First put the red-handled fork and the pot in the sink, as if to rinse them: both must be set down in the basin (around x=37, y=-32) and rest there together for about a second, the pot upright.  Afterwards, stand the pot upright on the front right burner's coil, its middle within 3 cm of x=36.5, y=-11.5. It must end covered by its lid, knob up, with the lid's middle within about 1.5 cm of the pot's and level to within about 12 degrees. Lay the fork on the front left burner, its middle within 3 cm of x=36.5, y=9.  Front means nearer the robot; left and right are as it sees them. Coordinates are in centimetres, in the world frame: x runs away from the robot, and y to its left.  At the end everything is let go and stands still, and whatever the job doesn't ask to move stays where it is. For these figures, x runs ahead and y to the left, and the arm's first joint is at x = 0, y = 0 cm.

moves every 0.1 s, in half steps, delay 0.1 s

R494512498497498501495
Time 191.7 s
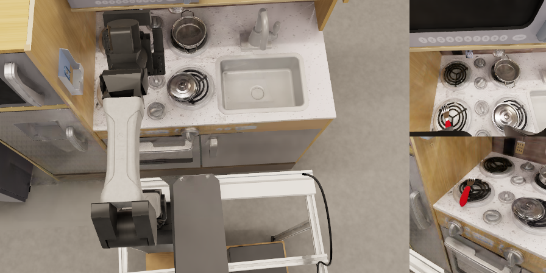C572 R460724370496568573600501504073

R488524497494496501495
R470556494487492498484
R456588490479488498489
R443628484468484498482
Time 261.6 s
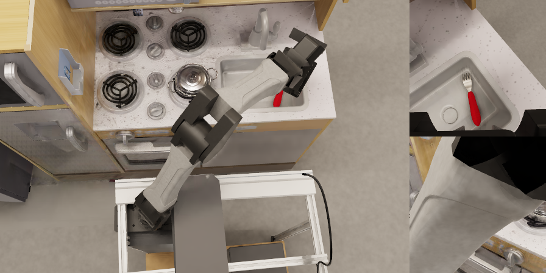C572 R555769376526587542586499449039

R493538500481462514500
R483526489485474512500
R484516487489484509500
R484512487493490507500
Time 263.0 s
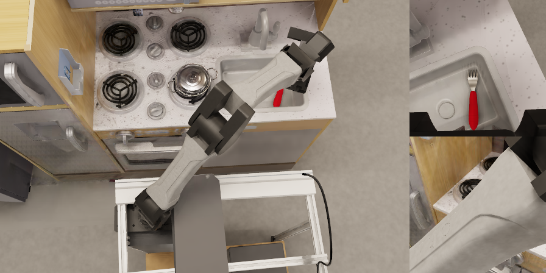C572 R556774376512591539595501468039

R497504498
hold
hold
hold
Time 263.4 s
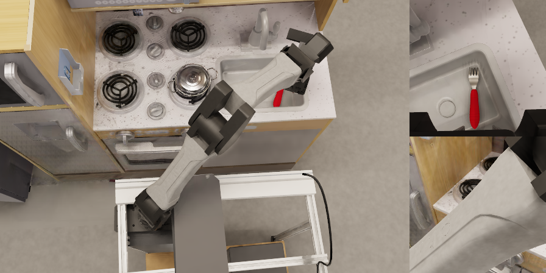C572 R556775376511592538595502468039

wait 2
R502508504
R501520506
R501546513
R501570520
R501586527499502497500
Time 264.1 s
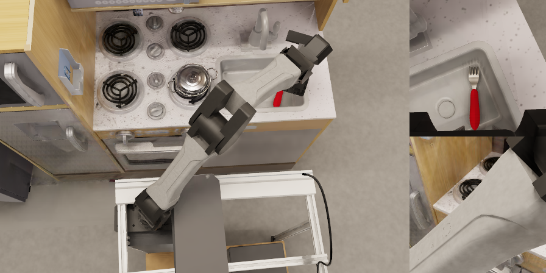C572 R555779375511592538595502468039

R503590528
R503570531503502492500
R508550532504502491500
R514526526505502489500
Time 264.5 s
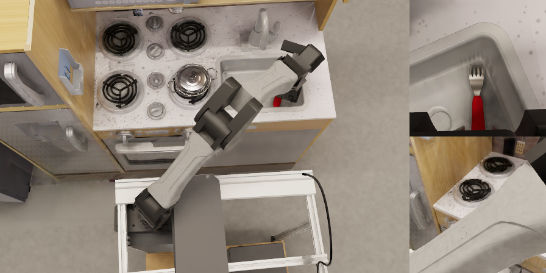C572 R553793377509593536594504467039

R518512524505502489500
R515504517504502491500
R511504512502502494500
R506504509
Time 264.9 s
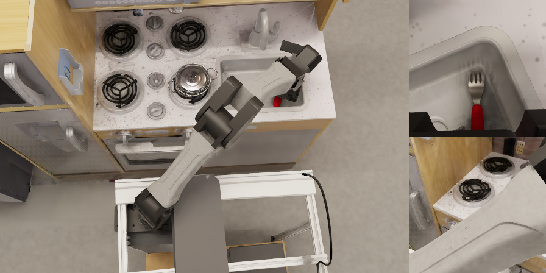C572 R555796379511592538594502467039

R506504506
R506502506
R507500507
R506500506
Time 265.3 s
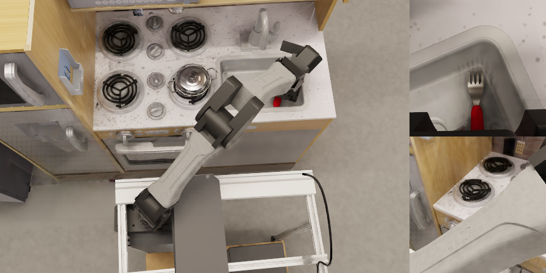C572 R555796379511592538594502467039

R503500507
R503498507
R504496505
R503496502
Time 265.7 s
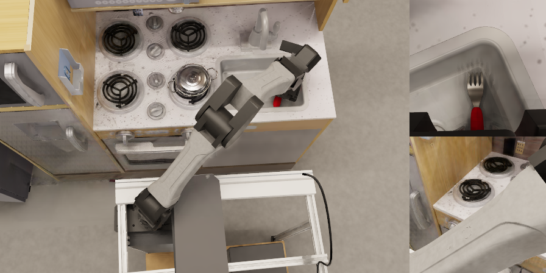C572 R555797380512592538594501467039

R503496502
R503496502
R503496502
R503498502
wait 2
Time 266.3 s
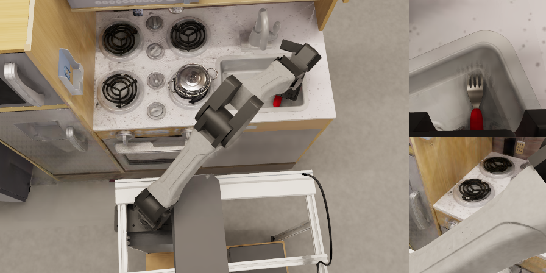C572 R555796380513592538594501467039

hold
R499500497500500500460
R499500497500500500460
R499500497500500500475
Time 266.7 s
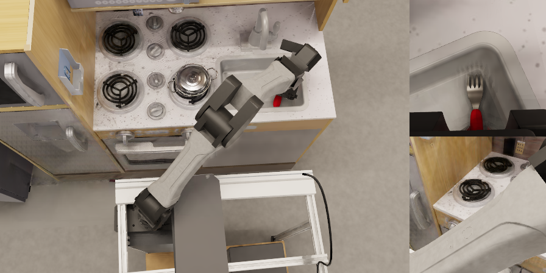C572 R555796380513592538594501467020

R499500497500500500484
R499500497500500500484
R498500499500500500484
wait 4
R498500499500500500514
R498502499500500500506
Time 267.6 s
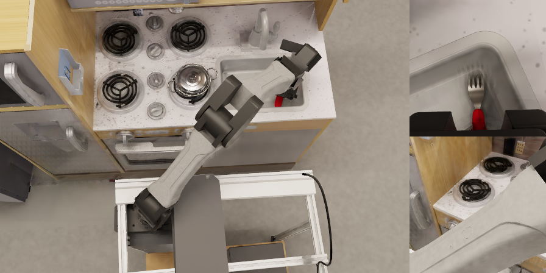C572 R555796380513592538594501467016

R498504499
R498504499500500500492
R498502499498500499481
R498502499500500500480
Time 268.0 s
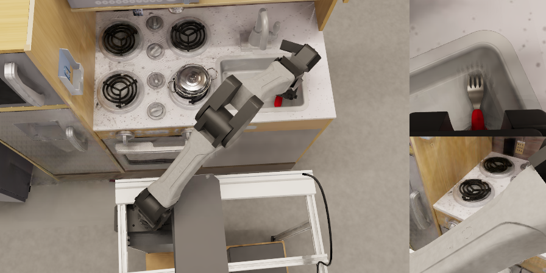C572 R555797380513591538594501466018

R499502497500500500484
R499502497500500500484
R498502499500500500484
hold
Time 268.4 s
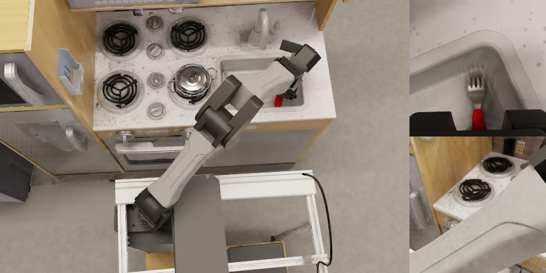C572 R555797380513591539594501466016

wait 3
R505484503501500498490
R510466507502500497490
R509440504
R509414504503500495490
R503376495505502496490
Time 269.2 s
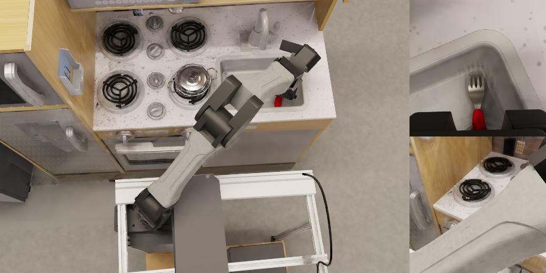C572 R555797380513592538594501466016

R503340492507504493490
R481328482513514492490
R459336468513526494490
R420370454515534496490
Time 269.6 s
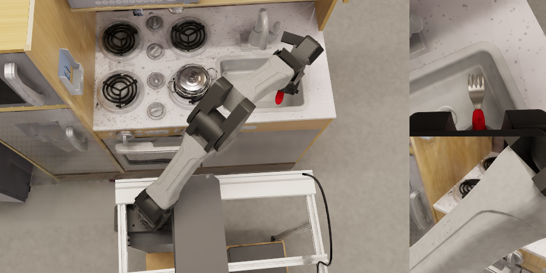C572 R553780378516591539593500464016

R398404451515540496490
R376438456515530496490
R371452467519520493490
R371456481518506491490
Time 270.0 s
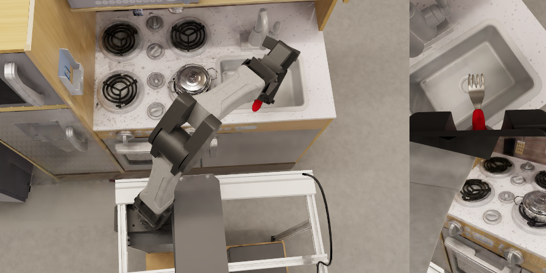C572 R533768366522590539587501450016

R372456490518494491490
R370452507514480493490
R365452516509470497490
R356452522503462499490
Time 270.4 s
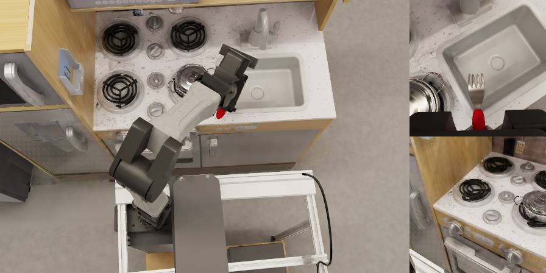C572 R509765362520587544590501457016

R349456515496458502490
R347462513493458503490
R350464516494460501490
R357478523494466501490
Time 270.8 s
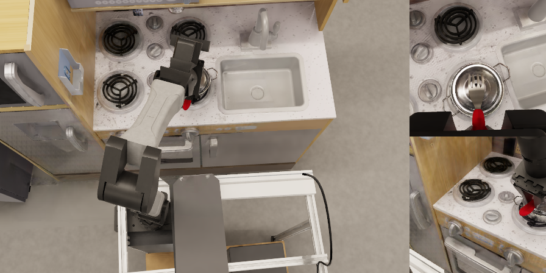C572 R484760366508588548598501482016

R361488532497472501490
R367498544500476500490
R371512549502480501490
R378516553504484501490
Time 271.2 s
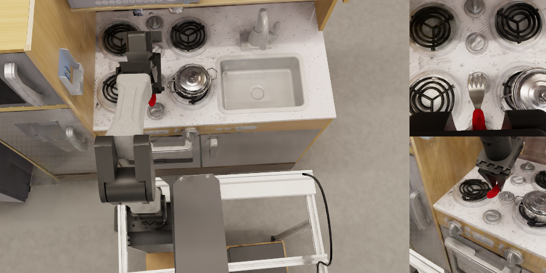C572 R462761368499589545600500502016

R385510561511486502490
R405506559513490502490
R424504553512492503490
R454510537511498502490
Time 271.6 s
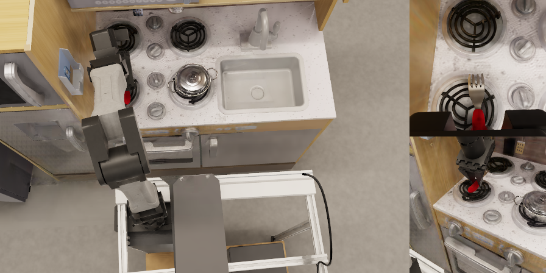C572 R442769372494590543599500516016

R474516524506502502490
R488516518506504502490
R494520513
R494522508
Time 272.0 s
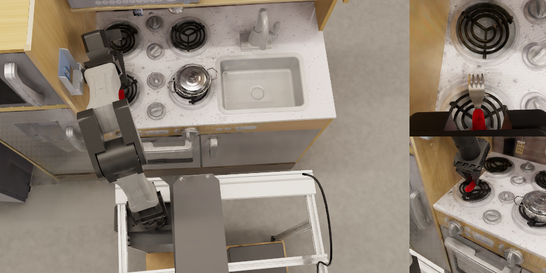C572 R438772374493589545599499516016

R493520507
R492512509
R492508509
R492506509
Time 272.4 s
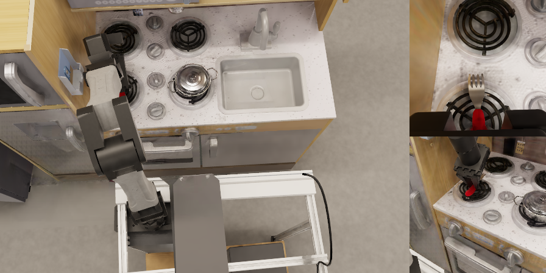C572 R438775374494589544599499515016

R492506509
R492506509
R492506509
R492506509
R492506509
R492506509
R492506509
R492506509
R492506509
R492506509
R492506509
R492506509
R492506509
R492506509
R492506509503500502524
R492506509503500502524
R492506509503500502523
R479508506502498508500
R477508506501496510500
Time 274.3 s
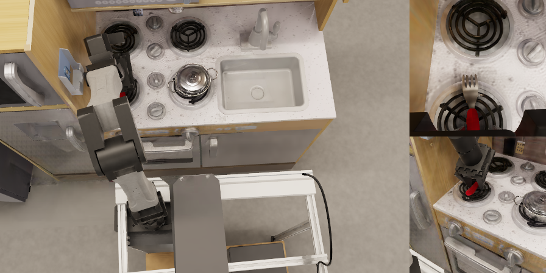C572 R440775374498589545599496514039

R477508506501496510500
R477508506502496508500
R474490514505496511500
R472470520509496511500
R481458504509500511500
R491446489509504511500
R514420468519514511512
R535404454525524509512
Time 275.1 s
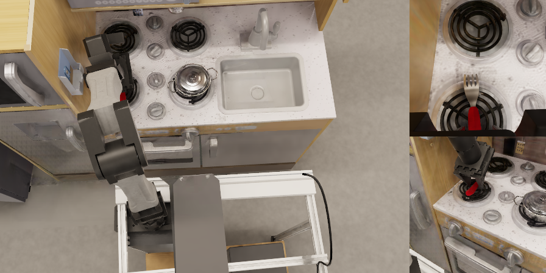C572 R440772373496588548599497513042

R557406444531532508516
R570414446533540505508
R566438455526538501510
R554454466520532499500
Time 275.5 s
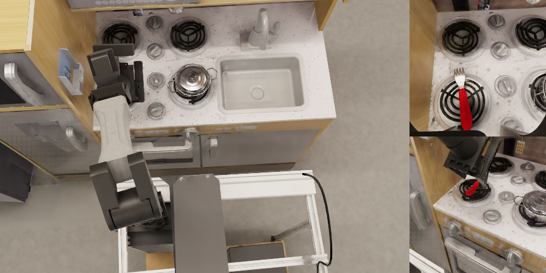C572 R447759364500578562600500499062

R534474482510522499500
R524490485503514499500
R516496491498510499500
R510496492498506499500
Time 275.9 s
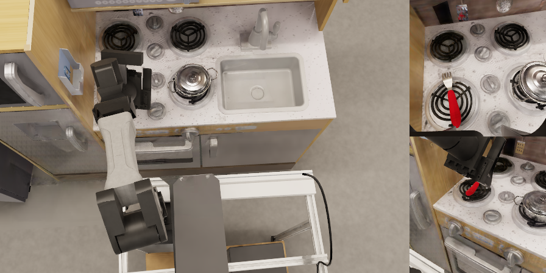C572 R452756362507574567599500489064

R508492496
R505492496
R505492496
R503492495
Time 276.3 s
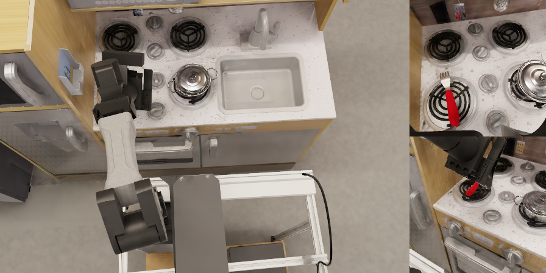C572 R452756362508574567599500488064

R503492495
R504490498
R502490501
R499492504
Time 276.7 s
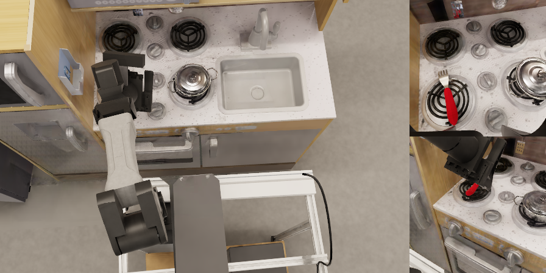C572 R453756361509575566599499487064

R498492506
R498492506
R498492506
R498492506
R499496504
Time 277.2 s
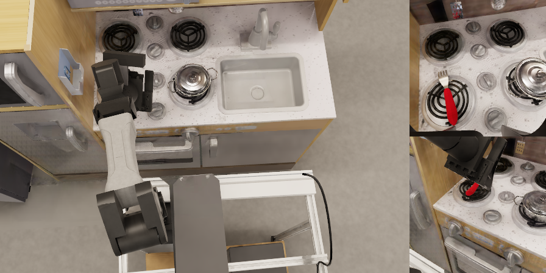C572 R453755361509575566599500487064

hold
hold
hold
hold
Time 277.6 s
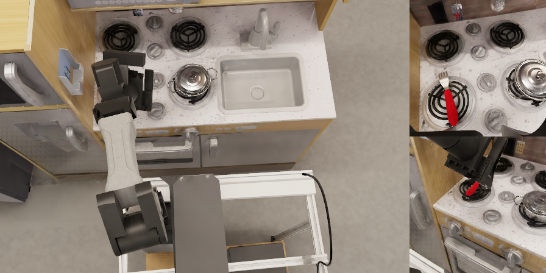C572 R453755361509574566599500486064

hold
hold
hold
hold
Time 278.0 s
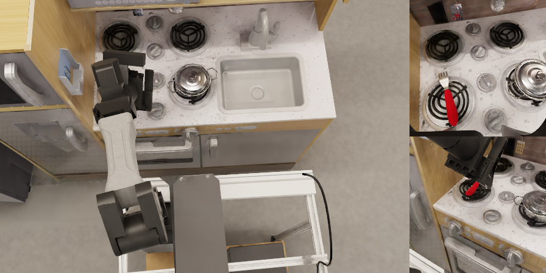C572 R453755361509574566599500486064

hold
hold
hold
hold
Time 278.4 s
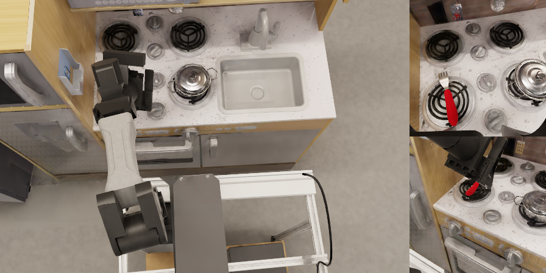C572 R453755361509574566599500486064

hold
hold
hold
hold
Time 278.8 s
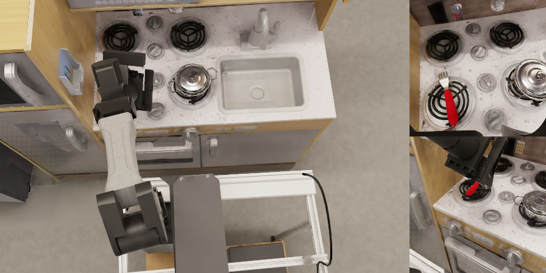C572 R453755361509574566599500486064

done
